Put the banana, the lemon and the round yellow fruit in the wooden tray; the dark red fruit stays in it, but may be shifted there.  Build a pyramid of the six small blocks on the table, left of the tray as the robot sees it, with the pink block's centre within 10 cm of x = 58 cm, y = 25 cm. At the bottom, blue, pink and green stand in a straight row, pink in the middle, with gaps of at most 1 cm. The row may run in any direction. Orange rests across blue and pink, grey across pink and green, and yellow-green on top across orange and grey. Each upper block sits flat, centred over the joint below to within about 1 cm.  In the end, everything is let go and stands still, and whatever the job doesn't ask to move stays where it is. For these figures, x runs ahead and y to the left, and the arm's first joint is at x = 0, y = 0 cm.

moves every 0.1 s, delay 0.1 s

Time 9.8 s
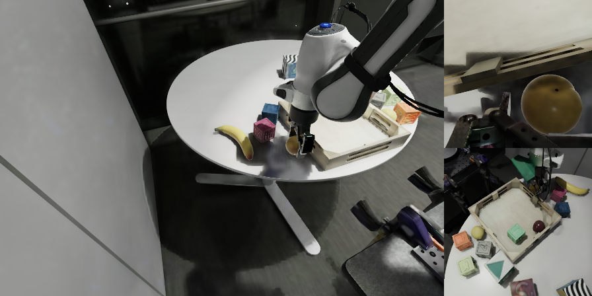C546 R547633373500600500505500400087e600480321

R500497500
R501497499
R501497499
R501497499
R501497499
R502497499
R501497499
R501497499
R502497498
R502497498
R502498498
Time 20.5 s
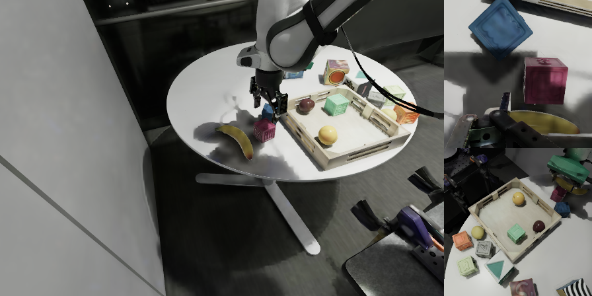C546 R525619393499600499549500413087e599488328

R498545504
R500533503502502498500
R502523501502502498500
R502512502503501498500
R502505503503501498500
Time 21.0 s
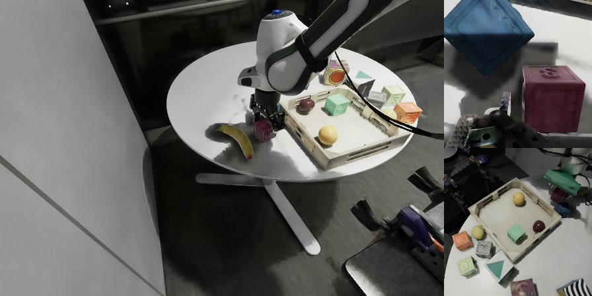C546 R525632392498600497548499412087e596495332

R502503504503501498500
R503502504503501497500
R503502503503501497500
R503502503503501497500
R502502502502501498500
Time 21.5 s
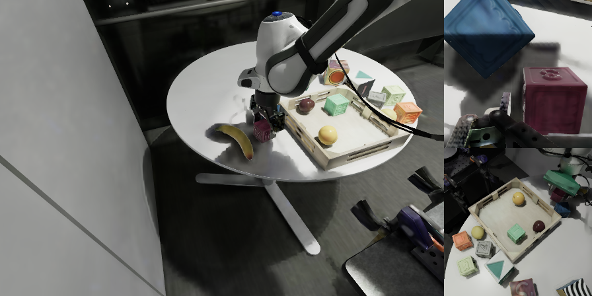C546 R525632393499600499548499412087e596495332

R501501502
hold
hold
hold
hold
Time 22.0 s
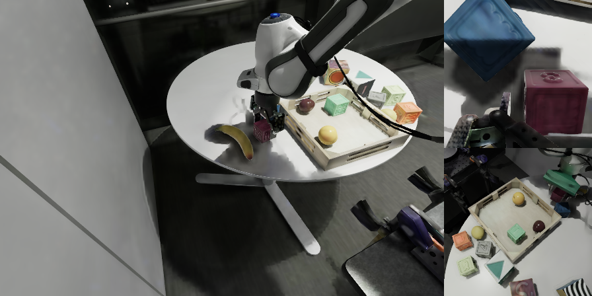C546 R525632393500600500547500412087e595495332

hold
hold
R499501499500500500460
R499501499500500500460
R499501499500500500460
R499501499500500500460
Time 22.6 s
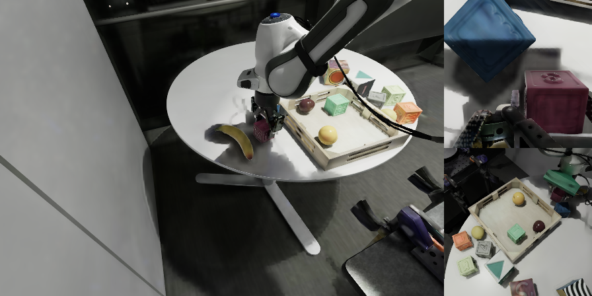C546 R525632394500600500547500412055e595495332

R499501499500500500460
R499501499500500500460
R500501499500500500460
R500501499500500500460
hold
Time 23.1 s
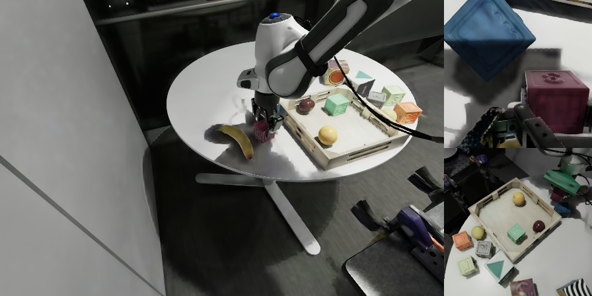C546 R525632393500600500547500412051e595494331

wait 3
R502488497
R505475494
R507465490500513500490
R509458485500526500490
R512461480499537500490
R514467477498543500490
R516476477497546499490
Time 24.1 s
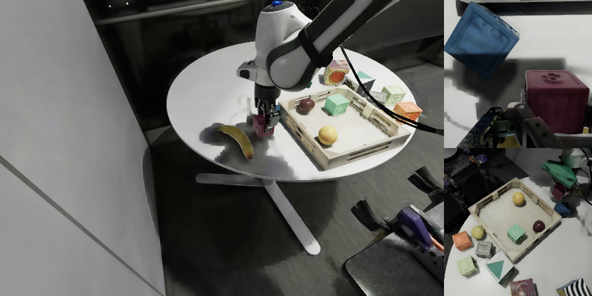C546 R525624392499600502518502402051e596490328

R515482479497547499490
R514487480497547500490
R513489481498547500490
R511490482498547500490
R509490484499547501490
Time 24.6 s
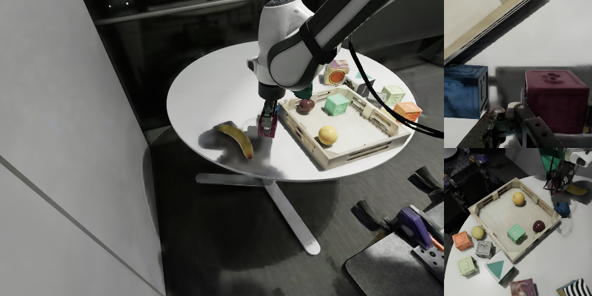C546 R528622387501600501459502409051e594485322

R508492484499548501490
R509494484499548502490
R509500484499548502490
R510505484499547502490
R509512486499535502490
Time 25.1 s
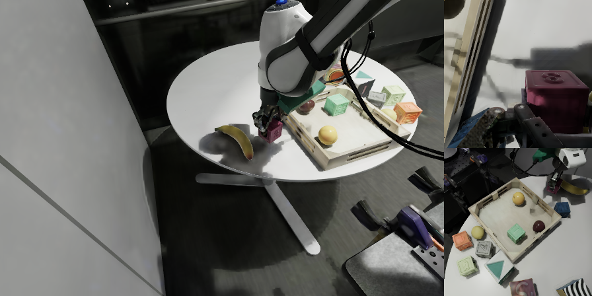C546 R529624383502600501414502449051e590485318

R507518488499524502490
R506518491499513502490
R505517494499508502490
R506514496499505501490
R506511496499503501490
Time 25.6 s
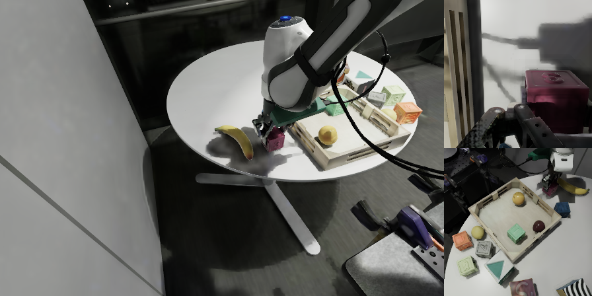C546 R531632380502600501406502466051e588486318

R505505496
R504502497
R504502497
R504502497
R504502497
R504502497
R504502497
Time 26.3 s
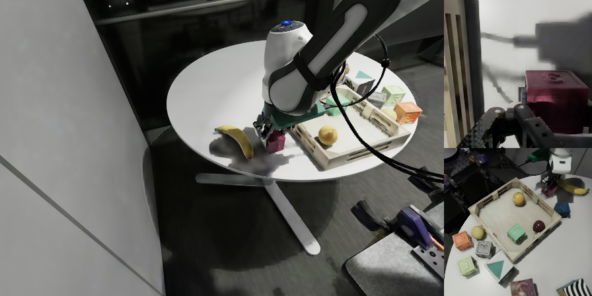C546 R531633380501600501405501468051e588487318

R504502496
R504502496499501501516
R504502496499501501516
R504502496499500501516
R504501497499500501511
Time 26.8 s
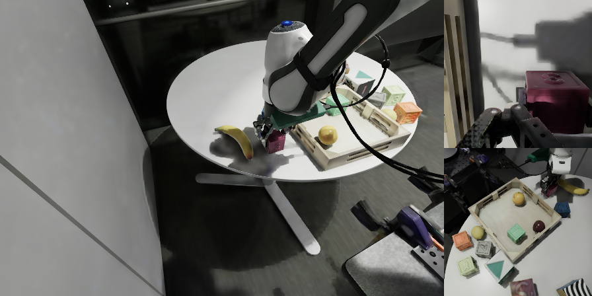C546 R531633380501600500405501469067e587487318

R502499498
R500497500
R499496500
R499496500
R499496500
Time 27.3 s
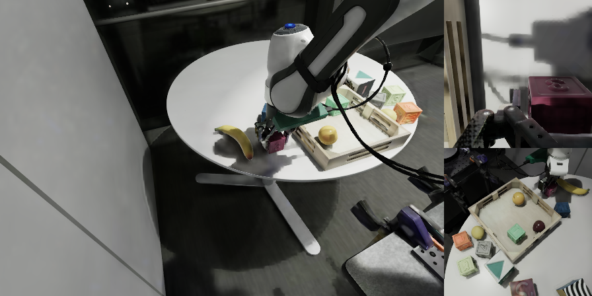C546 R532634379500600500405500468067e587487318

R499496500
R499496500
R501484499500500500515
R502473498500500500515
R503453504500497499514
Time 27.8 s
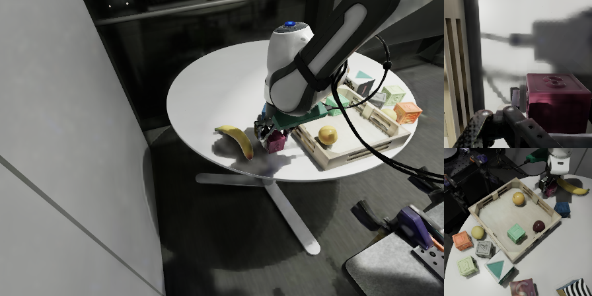C546 R531631380499600501405500468081e589485317

R505437510499494499500
R506441525499481498500
R507453539499469498500
R506474552499461498500
R504493560500458498500
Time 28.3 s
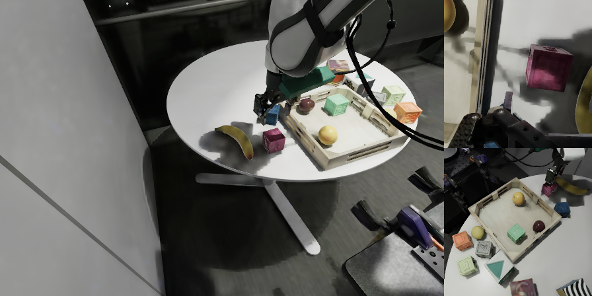C546 R531611388498600500417499445082e595480315

R501505563500456498500
R497512565500456497500
R495519562500461497500
R494522559500467497500
R495520543500479498500
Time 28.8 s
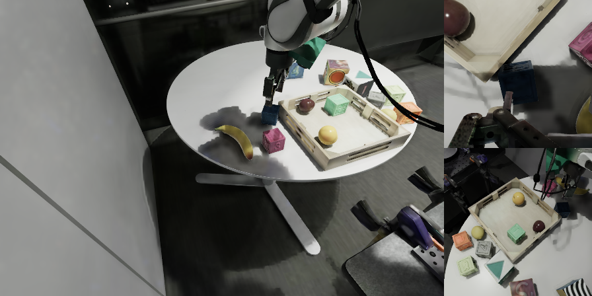C546 R532610408499600501457500410082e597486324

R496516528499488498500
R498511516499495498500
R499506510500498498500
R501504508
R503504507
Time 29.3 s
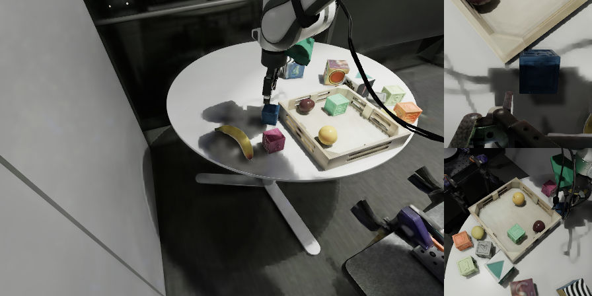C546 R531613414499600500466500406082e596492330

R503505507
R502506506
R501505504
R499503501
hold
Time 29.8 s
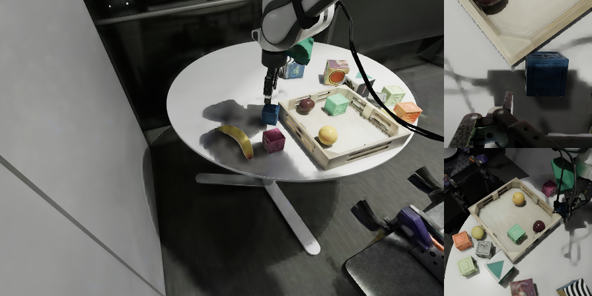C546 R532614416500600500466500406082e597494332

R499498498
R500497498
R501498498
R501498498
R501498498
R501498498
R501498498
R501498498
R502498499
R502498499
R502499499
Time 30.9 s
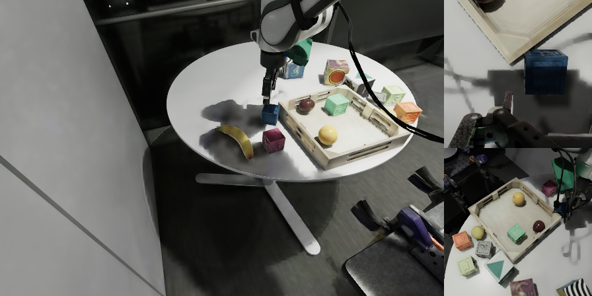C546 R531614415500600500466500406082e596494332

R502500499
R502500499
R503501499
R502501499
hold
hold
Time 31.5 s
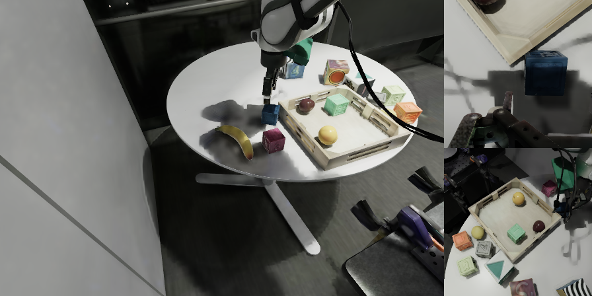C546 R531614415500600500466500406082e596494332

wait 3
R500509502500499500500
R499519503
R499534504
R497548506
R496551506
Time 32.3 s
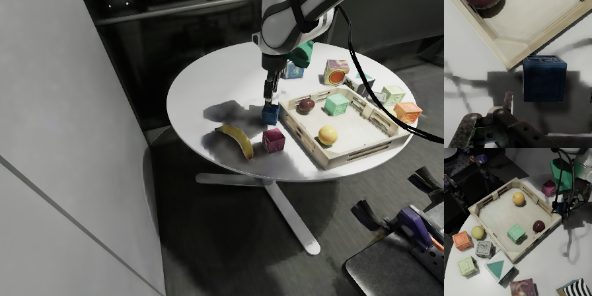C546 R533619414501600499466500406082e596495332

R496548505
R496536504
R497525504
R496514505
R496508506
